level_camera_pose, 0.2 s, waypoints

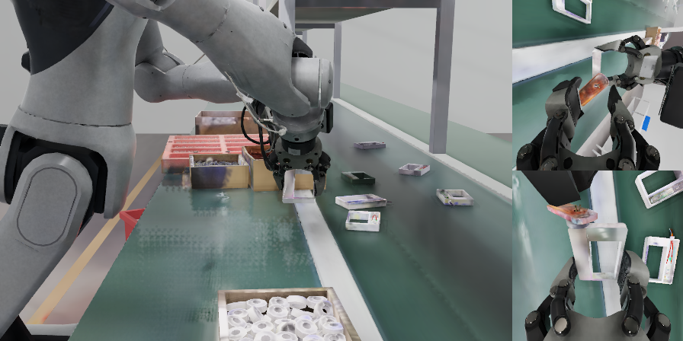R 79 247 1109, 6 79 61, 99 0 -10, 60. L 65 199 1183, 25 55 -80, -7 -81 -58, 33. Camera 309, 0 19 98, 100 0 0
R520562527506579561599500490060 L516550546525555420493419442033

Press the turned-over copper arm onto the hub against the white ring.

R520562527506579560599500490021 L515547553523558421488422439026
